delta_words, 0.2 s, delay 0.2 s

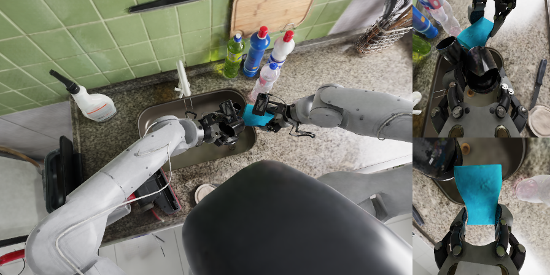R 215 737 273, -46 88 15, 35 2 94, 64. L 82 702 231, 74 60 30, 34 5 -94, 71. Camera 956, 0 96 27, 100 0 0

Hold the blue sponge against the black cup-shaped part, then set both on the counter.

R right 115 down 6 away 31 tipnear 1 cw 11 tipright 5 close 19 L right 112 down 4 near 12 tipaway 9 ccw 2 tipright 8 close 21
